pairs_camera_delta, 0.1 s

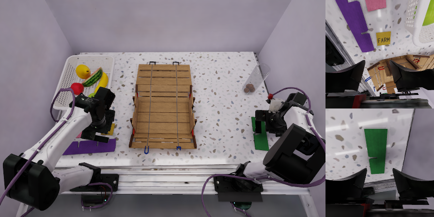R 476 111 852, 11 25 96, 99 7 -13, 86. L -237 90 802, -25 33 91, 13 -92 37, 82. Camera 850, 0 -50 -87

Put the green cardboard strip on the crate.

R: position x=-12 y=+1 z=+8 rotation rx=+2.5 ry=-4.2 rz=+1.5 grip=+1 | L: position x=-33 y=+42 z=+7 rotation rx=-6.9 ry=-10.6 rz=-6.1 grip=+1
